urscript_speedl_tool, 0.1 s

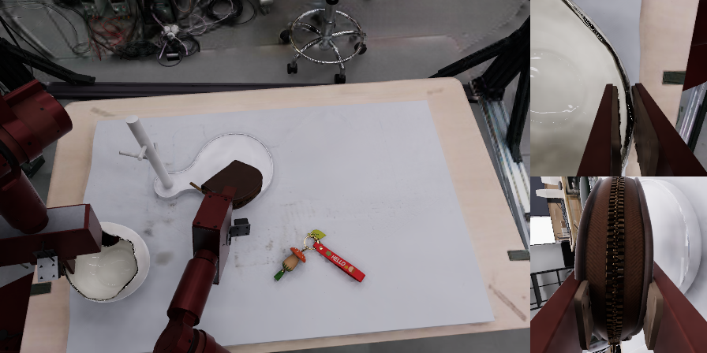R -64 644 262, 18 42 89, -9 91 -41, 18. L -328 627 132, -10 97 -21, -97 -14 -19, 6. Camera 736, 0 90 43, 100 -1 0

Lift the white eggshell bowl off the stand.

speedl(in_tool([-0.074, -0.047, 0.170, -0.06, -0.01, -0.14]), a=5) # right
rq_move(241) # right
speedl(in_tool([-0.007, 0.020, 0.002, -0.03, -0.01, -0.02]), a=5) # left
rq_move(255) # left
